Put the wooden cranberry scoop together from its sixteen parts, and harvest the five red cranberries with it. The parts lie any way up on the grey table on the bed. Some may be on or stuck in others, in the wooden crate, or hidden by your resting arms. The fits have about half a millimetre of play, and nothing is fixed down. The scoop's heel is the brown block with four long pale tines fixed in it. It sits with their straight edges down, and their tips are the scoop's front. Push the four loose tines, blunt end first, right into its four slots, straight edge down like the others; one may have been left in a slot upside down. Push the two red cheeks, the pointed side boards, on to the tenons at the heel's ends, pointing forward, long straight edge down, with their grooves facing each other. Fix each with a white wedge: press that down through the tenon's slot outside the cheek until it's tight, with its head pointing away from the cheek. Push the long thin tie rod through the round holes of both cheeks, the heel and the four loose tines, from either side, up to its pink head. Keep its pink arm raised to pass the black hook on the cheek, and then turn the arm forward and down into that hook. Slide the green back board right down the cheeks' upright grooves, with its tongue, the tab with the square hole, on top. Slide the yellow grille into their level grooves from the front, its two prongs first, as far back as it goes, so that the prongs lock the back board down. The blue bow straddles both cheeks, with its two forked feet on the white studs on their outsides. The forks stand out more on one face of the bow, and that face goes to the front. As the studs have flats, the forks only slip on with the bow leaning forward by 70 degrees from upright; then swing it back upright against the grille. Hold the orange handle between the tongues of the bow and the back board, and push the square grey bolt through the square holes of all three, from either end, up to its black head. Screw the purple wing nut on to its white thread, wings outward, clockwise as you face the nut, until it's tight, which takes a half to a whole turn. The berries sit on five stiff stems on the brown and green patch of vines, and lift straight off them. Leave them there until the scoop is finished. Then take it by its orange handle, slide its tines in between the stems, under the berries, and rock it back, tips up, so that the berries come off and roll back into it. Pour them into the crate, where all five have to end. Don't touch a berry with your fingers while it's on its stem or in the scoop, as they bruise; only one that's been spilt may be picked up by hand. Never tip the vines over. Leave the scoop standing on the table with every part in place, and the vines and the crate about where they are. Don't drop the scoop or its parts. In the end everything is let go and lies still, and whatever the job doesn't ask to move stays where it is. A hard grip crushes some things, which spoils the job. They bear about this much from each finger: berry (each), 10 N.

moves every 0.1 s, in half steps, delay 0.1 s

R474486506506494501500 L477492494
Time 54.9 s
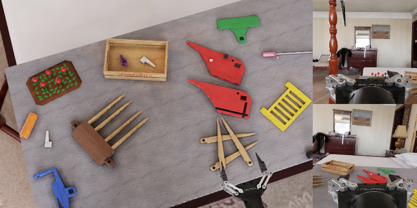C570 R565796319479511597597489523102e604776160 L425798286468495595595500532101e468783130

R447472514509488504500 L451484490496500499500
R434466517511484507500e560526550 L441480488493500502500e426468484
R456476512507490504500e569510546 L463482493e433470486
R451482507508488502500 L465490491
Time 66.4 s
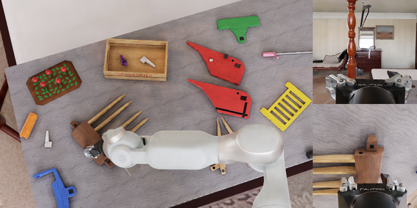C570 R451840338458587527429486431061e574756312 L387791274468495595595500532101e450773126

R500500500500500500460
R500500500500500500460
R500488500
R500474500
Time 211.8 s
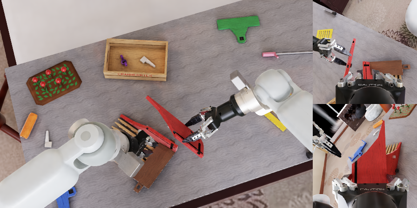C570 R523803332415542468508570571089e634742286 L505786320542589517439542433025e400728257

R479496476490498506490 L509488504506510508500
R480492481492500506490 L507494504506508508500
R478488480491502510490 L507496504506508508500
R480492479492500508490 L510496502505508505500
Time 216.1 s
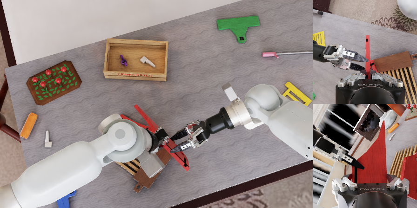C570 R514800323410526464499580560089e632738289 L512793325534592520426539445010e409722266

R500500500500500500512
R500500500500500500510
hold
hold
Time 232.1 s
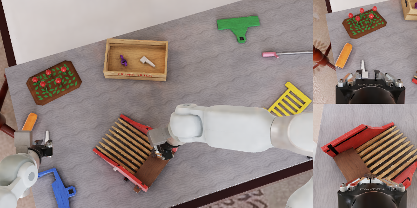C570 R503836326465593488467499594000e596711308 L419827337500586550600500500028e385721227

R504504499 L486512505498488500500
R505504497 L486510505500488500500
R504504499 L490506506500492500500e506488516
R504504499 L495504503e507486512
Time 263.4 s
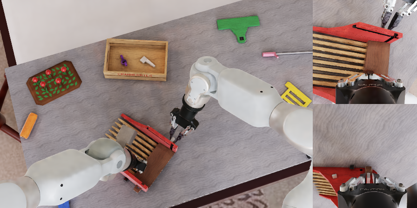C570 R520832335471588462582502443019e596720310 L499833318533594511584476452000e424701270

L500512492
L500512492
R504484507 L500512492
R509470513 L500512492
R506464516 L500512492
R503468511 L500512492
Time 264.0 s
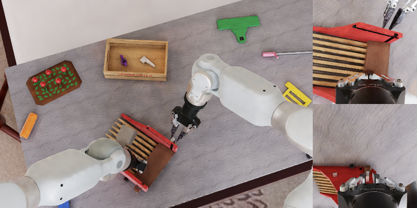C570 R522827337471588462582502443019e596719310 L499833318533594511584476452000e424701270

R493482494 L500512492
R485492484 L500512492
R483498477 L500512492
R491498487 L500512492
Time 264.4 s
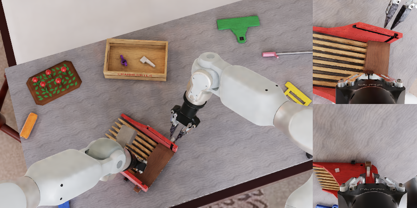C570 R519825335471588462582503443019e597717309 L499833318533594511584476452000e424701270

R497498495500500500480 L500512492
R500498502500500498480 L500512492
R500498502500500500490 L500512492
L500512492
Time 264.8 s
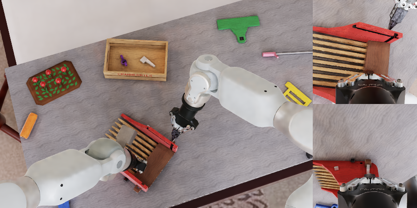C570 R519825334471588462582502443000e597717309 L499833318533594511584476452000e424701270

L500512492
L500512492
R500504502 L500512492
R500510500 L500512492
R500514498 L500512492
R503516497 L500512492
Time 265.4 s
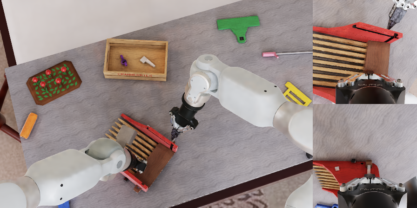C570 R519826334470588462582503443000e597717309 L499833318533594511584476452000e424701270

R505516497 L500512492
R507518496 L500512492
R507516496 L500512492
R507516496 L500512492
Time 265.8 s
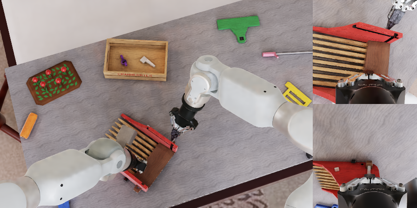C570 R519827334470588462582504443000e597717309 L499833318533594511584476452000e424701270

R507516496 L500512492
R507516496 L500512492
R509516496 L500512492
R509516496 L500512492
R507516496 L500512492
R507516496 L500512492
R509516496 L500512492
R509516496 L500512492
R507516496 L500512492
R507516496 L500512492
R509516496 L500512492
R504486499 L500512492
R502458500 L500512492
R494454525500516498500 L500512492
R486468550500532500500 L500512492
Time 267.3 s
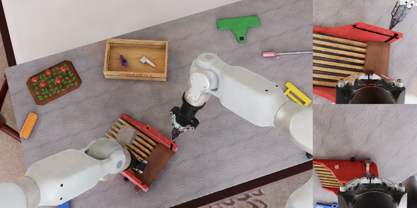C570 R518821336469588463579502439000e598716309 L499833318533594511584476452000e424701270

R492486558500536500500 L500512492
R492494560502538500500 L500512492
R490498557500538500530 L500512492
R492500558500536500530 L500512492
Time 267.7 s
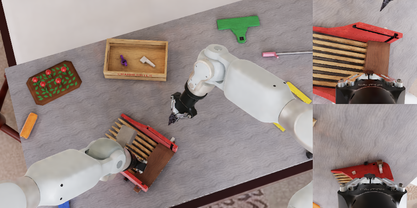C570 R515819348460588473559502420006e599715308 L499833318533594511584476452000e424701270

R492502558500536500523 L500512492
R491502555500536500507 L500512492
R492504558500536500500 L500512492
R491506555498536500500 L500512492
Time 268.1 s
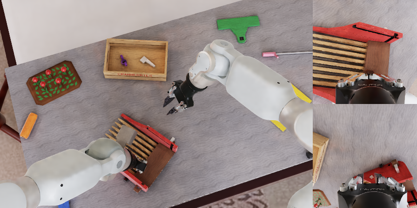C570 R513819360454588485535503407029e599716309 L499833318533594511584476452000e424701270

R491508555498536500500 L500512492
R489508555500534500500 L500512492
R489508555500536500500 L500512492
R489508555500536500500 L500512492
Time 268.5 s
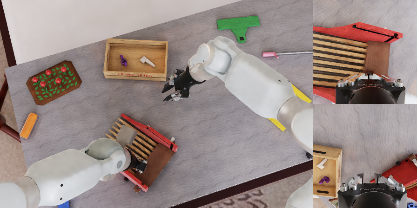C570 R511820373452588498508502400029e598719309 L499833318533594511584476452000e424701270

R487510554500534502500 L500512492
R487510554500534502500 L500512492
R489512555500536500500 L500512492
R487512554500536500500 L500512492
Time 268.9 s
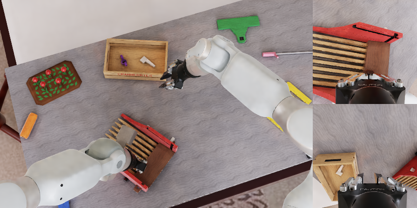C570 R509822386453587511481503402029e595722311 L499833318533594511584476452000e424701270

R487514552498534500500 L500512492
R487514552498534500500 L500512492
R487514552500534500500 L500512492
R488514542500528500500 L500512492
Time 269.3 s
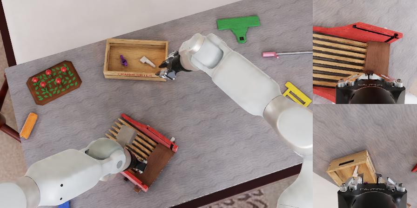C570 R506824398457587523456502410029e591726312 L499833318533594511584476452000e424701270

R490514533500522500500 L500512492
R492514525500516500500 L500512492
R493516519498512501500 L500512492
R494514515498510501500 L500512492
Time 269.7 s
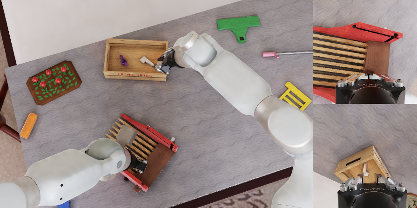C570 R505826404460587528445502416029e586729313 L499833318533594511584476452000e424701270

R495512513500508500500e476494504 L500512492
R493510511500506500500e474488504 L500512492
R499508512501506496500 L500512492
R501508515500506498500 L500512492
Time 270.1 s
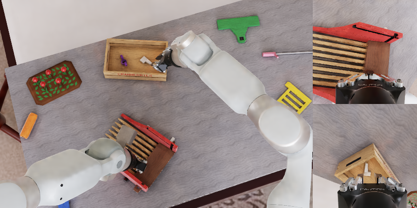C570 R504828407462587530440502420029e583730314 L499833318533594511584476452000e424701270

R496508509500506500500 L500512492
R497508503 L500512492
R497504497e492494500 L500512492
R499502498e494492501 L500512492
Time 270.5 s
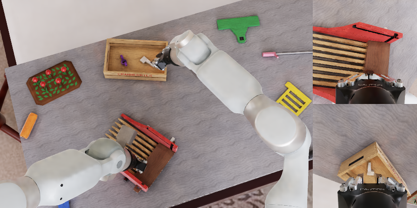C570 R504829408462587531438501422029e581730314 L499833318533594511584476452000e424701270

L500512492
L500512492
L500512492
L500512492
L500512492
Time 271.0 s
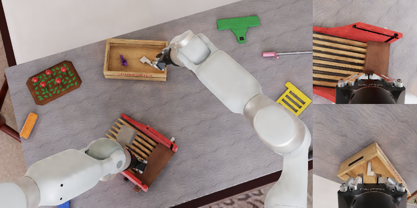C570 R504829408463587531438502422029e580730314 L499833318533594511584476452000e424701270

L500512492
L500512492
L500512492
L500512492
L500512492
R490522506500500500491 L500512492
R481544512500500500491 L500512492
R481552510500500500494 L500512492
R487544511 L500512492
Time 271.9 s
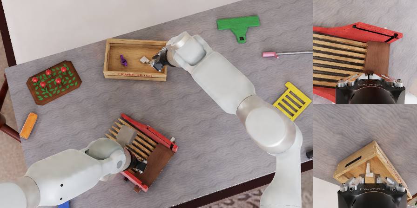C570 R500835409462587531438501421022e575734315 L499833318533594511584476452000e424701270

R495530511 L500512492
R496522509 L500512492
R501512506500502498478 L500512492
R501506502500502498478 L500512492
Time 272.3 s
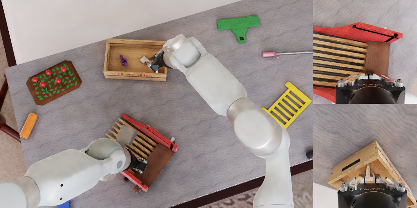C570 R498839411463587532438502421012e571739315 L499833318533594511584476452000e424701270

R504502501500500500489 L500512492
R502502500500500500491 L500512492
R504502501500500500491 L500512492
R504502501500500500491 L500512492
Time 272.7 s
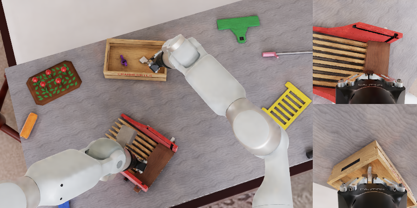C570 R498839411462587532438502421010e571738315 L499833318533594511584476452000e424701270

R504494499 L500512492
R507484498 L500512492
R512458495 L500512492
R512436493e529442501 L500512492
R511426490e530436497 L500512492
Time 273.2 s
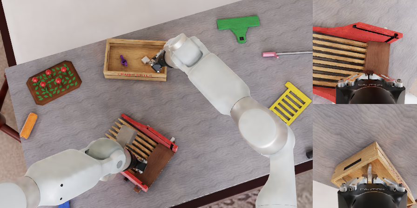C570 R500833410462587531438501422010e575733315 L499833318533594511584476452000e424701270

R513430489 L500512492
R508460492 L500512492
R500486498 L500512492
L500512492
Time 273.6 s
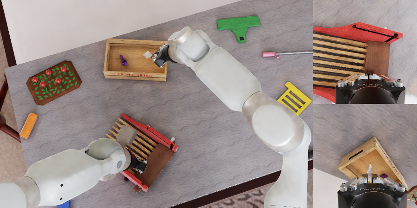C570 R502824409463587532438502421010e579725314 L499833318533594511584476452000e423700269

L500512492
L500512492
L500512492
L500512492
L500512492
L500512492
L500512492
L500512492
L500512492
L500512492
L492484490
L487456486
L473438493509510504500
L463438501518522509500
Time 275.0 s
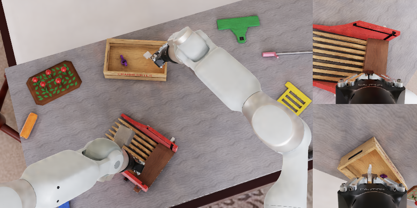C570 R502824408462587532438502421010e579725314 L495827316532594512583479449000e422695265

Re488486499 L458452496519526513500
Re485484501 L457460498519526513500e502444459
R501496502 L460464496520528511524e508444459
R498496501 L453464499521528513524
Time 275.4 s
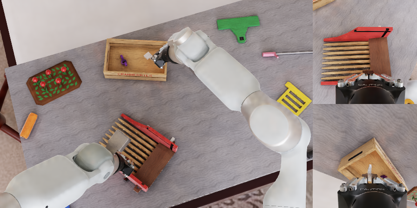C570 R502824408463587532438502421010e578723314 L486818316526594521572495431004e420686256

R481482483501496504491 L462470495516522510519
R463466464502490509491 L470476497515518508505
R456458454501488513491 L472478497515518508500e505470470
R456464452503488513491 L472478495513518507500e507470471
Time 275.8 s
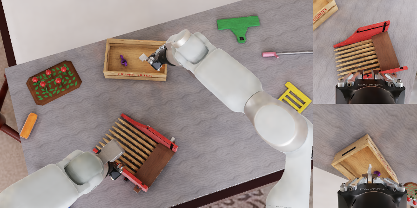C570 R496819402456585530443500418010e581720313 L479813316524593529560509421023e419680249

R455472450503486515491e518470492 L469480499512518509500
R451476447501486515491e514476493 L471480499512518509500
R477488470501492506491 L484488498507510504500
R475486469500492508491 L484486498507510504500
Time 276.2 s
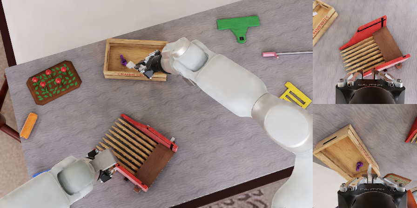C570 R487814394447580528450497413010e585716312 L473809316522592533550519415023e418675243

R463480458503488511491 L478482499513516507500
R453476447503486513491 L473478500515516508500
R473488467500492508491 L484490496507508504500
R475488469500492508491 L482488498507510504500
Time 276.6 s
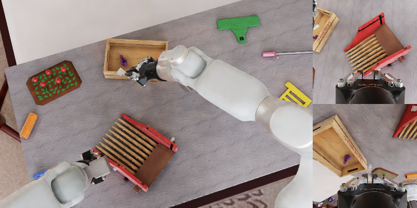C570 R480810386439575524458495409010e587715311 L468806316521590539540528413023e417673237

R463482458501488513491 L477482501511516507500
R454478445501486515491 L471480499513516507500
R475490467500492508491 L484488498507510504500e485500476
R475490469501492506491 L482490498507510504500e483502475
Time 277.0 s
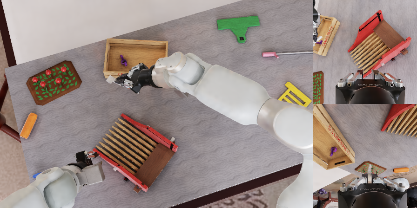C570 R472806378431570520466493406010e589715311 L463803316521588543529536412023e415672232

R463484458503490511491 L477484501513516507500
R452480445503486515491e508512500 L472480497512516509500
R474492465500492508491e506512501 L484488498507510504500
R475494467498492508491 L484488500507510504500
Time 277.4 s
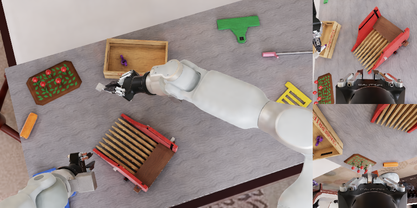C570 R465802370425564516474493404010e590716311 L459800316522585548518545412023e413671227

R463486458501488513491 L476484498511516507500
R453484447501486515491 L471480499515518508500
R472496462499492506491 L482490498507508504500
R472494464501492506491 L484490498507508504500
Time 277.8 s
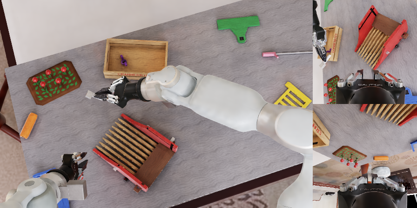C570 R457798362419558511482493402010e589718312 L454798316523582552507552415023e411671221

R460486455502488511491 L477484501513516507500
R450486443501484515491 L471482501515518508500
R472496462500490508491e495516503 L482488500507508504500
R474498465499492506491e495516503 L481488502507508504500e482510473
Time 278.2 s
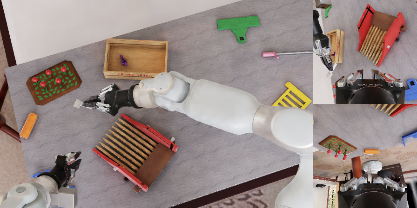C570 R450795354414551505491494401010e588720312 L450795316525579556495559419023e409671216

R461488456499490512491 L477484503511516507500e476516465
R452486445501486515491 L468482503513516507500
R472498462501490506491 L479486503509508504500
R472494464501490506491 L479486503509508504500
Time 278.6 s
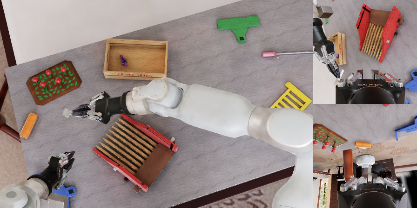C570 R442791346410544499499495400010e586723313 L445792316527576559484564425023e406674210

R460486455501488513491 L477482503513516507500e476522463
R450486444501486515491 L468480505515516508500e468530455
R474498465499492506491 L478486505509508504500
R473496467499492506491 L476486504509510504500
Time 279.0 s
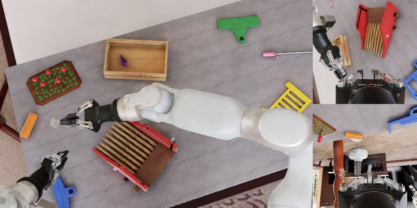C570 R435788338408537492507497400010e582726314 L441790316530573562474569432023e402678203

R461488456502488511491 L470480505515518508500e475532461
R458490453502488511491e476526504 L466482506513514507500e467540457
R481500477499494504491e489520503 L466478506517518508500
R497506495 L459472507520524511500
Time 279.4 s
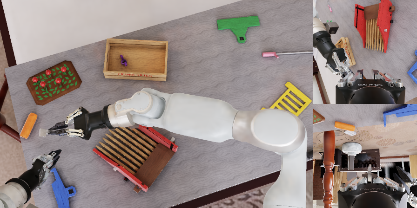C570 R428785331406532487514499401010e579728314 L436786317535568565459573445023e397684197

R500506500 L449472508520524511500
R500508498 L451474509522522512500e468562455
R501508496 L465484508513512507500e468562461
R500506498 L475484508511510505500
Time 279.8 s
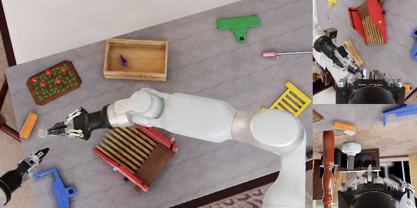C570 R428785331406532487514499401010e579729315 L428782317540563567447575462023e393691190

L475480508515516508500
L473484508513514505500
L478490505507508504500e487534486
L482492506507506504500e486536488
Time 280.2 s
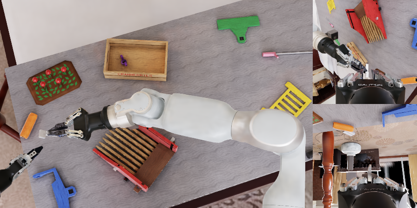C570 R428786331406532486514499401010e579729315 L424780318544560567439575474023e390699187

L485488511509508504500
L483490510509510504500
L483492510509510504500
L483494510507508504500
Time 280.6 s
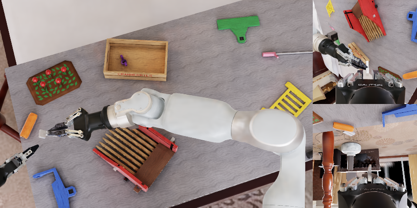C570 R428786331406532486514499401010e579729315 L422778320548557567435574483023e388704186

L488496507503506503500
L493498504
L496498501
hold
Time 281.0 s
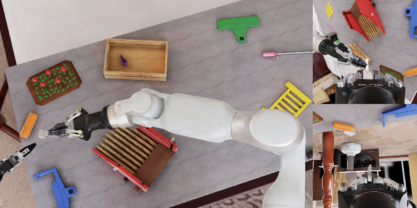C570 R428786331406532486514499401010e578729315 L421778321549556567434574486023e387705187

hold
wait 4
L507510514
L512518526
L513518524
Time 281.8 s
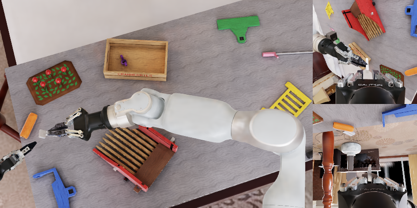C570 R428786331406532486514499401010e578729315 L422779323549556567434574486023e387706189

L510514519
L510510517
L509510515
L507508512
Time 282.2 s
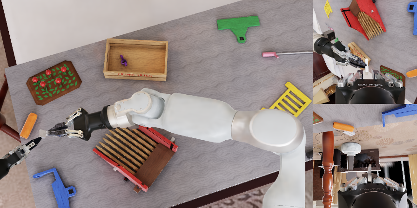C570 R428786331406532486514499401010e578729315 L424782327549556567434574486023e386705194

L504504509
L506504510
L506506510
L508508508
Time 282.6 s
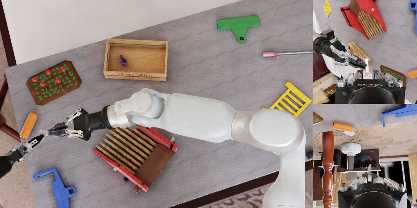C570 R428786331406532486514499401010e578729315 L425783328549556567434574486023e387704197

L504504507500498500477e505486514
L501500502500498500477e504488507
L502500499500500500487
L502502499500500500494
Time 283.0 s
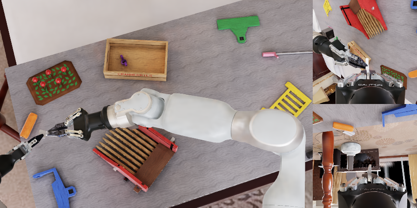C570 R428786331406532486514499401010e578729315 L425783329548556567434574486008e387702198

L502502499500500500494
L502502499498500500494
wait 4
R500500500500500500514
R500498500500500502513
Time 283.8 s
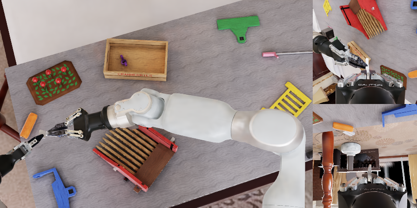C570 R428786331406532486514499401011e578729315 L425784329548556567434574485008e387702198

R500498500500500502510
hold
hold
hold
